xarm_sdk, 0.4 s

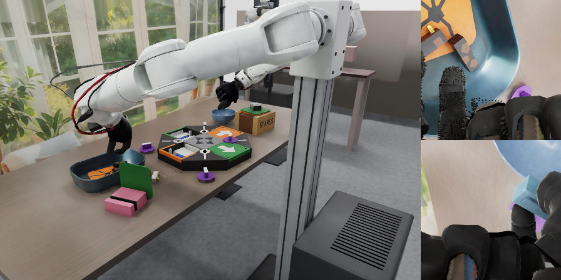R 549 -304 101, 24 -13 -96, -48 -88 0, 13, tips -2 -142 191, 6 -149 181, 0 -131 118, 8 -123 102, 20 -127 101. L 528 364 104, 25 34 -91, 32 -91 -25, 25, tips -29 144 189, -13 166 183, -19 132 96, -3 134 89, 8 132 78. Camera -325 938 550, 56 -73 -38, -79 -61 0
right.set_servo_cartesian([549.4, -304.1, 101.2, 179.8, -15.9, -28.4])
right.set_gripper_position(122)
right.move_thumb(-1.7, -142.0, 191.1)
right.move_index(6.4, -148.7, 181.1)
right.move_middle(0.3, -131.3, 118.4)
right.move_ring(8.3, -123.1, 102.3)
right.move_little(20.1, -126.9, 100.8)
left.set_servo_cartesian([528.4, 363.6, 104.2, -164.4, -19.4, 13.8])
left.set_gripper_position(233)
left.move_thumb(-28.9, 143.9, 189.1)
left.move_index(-13.1, 165.8, 183.0)
left.move_middle(-18.5, 132.3, 96.2)
left.move_ring(-3.4, 133.8, 88.8)
left.move_little(8.5, 132.0, 77.6)

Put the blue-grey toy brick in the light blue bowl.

right.set_servo_cartesian([564.9, -357.2, 99.1, 180.0, -19.3, -30.7])
right.set_gripper_position(0)
right.move_thumb(-1.8, -142.1, 191.1)
right.move_ring(8.4, -123.1, 102.4)
right.move_little(20.2, -126.9, 100.9)
left.set_servo_cartesian([528.3, 363.6, 104.1, -164.4, -19.4, 13.8])
left.set_gripper_position(250)
left.move_thumb(-28.3, 144.1, 189.0)
left.move_index(-12.7, 165.2, 182.7)
